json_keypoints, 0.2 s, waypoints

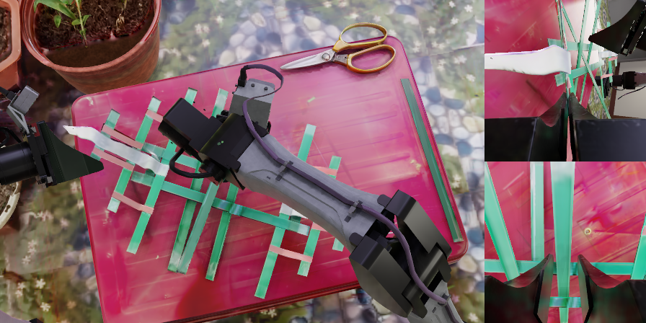R 315 6 74, 44 -17 -88, -29 -95 4, 27. L 309 245 98, 38 -88 -30, -22 -39 89, 2. Camera 31 8 1036, 28 0 -96, -1 -100 0
{"right": {"points": [262.4, 26.6, 180.3, 322.1, 28.3, 73.5, 308.2, -16.5, 75.4]}, "left": {"points": [263.7, 350.0, 133.7, 306.4, 240.2, 108.2, 311.2, 248.9, 88.2]}}

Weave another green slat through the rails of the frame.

{"right": {"points": [257.2, 28.0, 200.7, 317.5, 31.1, 94.3, 303.7, -14.6, 95.9]}, "left": {"points": [264.0, 350.1, 133.5, 306.6, 240.6, 107.2, 310.9, 248.4, 89.3]}}
